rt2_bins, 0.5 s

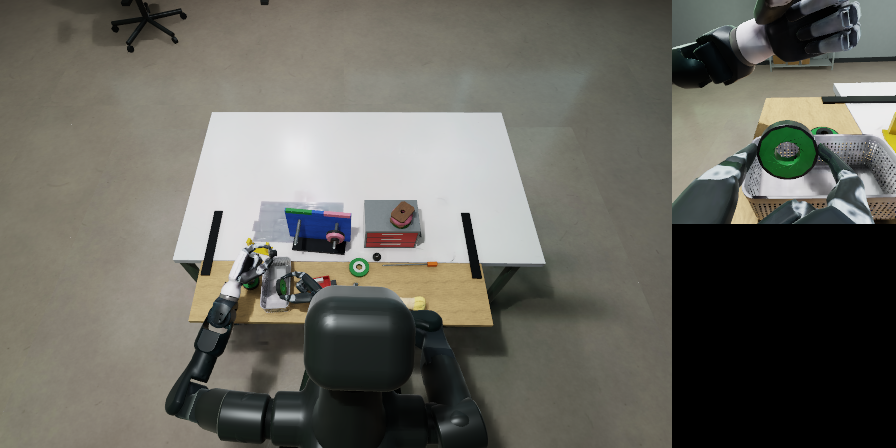R 394 215 109, -8 97 -21, 100 8 -4, 53, tips 8 83 176, 8 154 189, -5 90 119, -23 94 124, -42 95 121. L 436 243 249, 20 -96 21, 91 26 33, 29, tips -14 109 165, -14 164 173, 1 110 113, 22 112 112, 38 116 113. Camera -89 12 1257, 53 4 -85, 4 -100 -1

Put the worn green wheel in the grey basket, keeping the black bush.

0 126 139 123 121 124 123 244 128 128 128 128 128 128 128 128 128 128 128 128 128 128 128 128 128 128 128 128 128 255 128 128 128 128 128 128 128 128 128 128 128 128 128 128 128
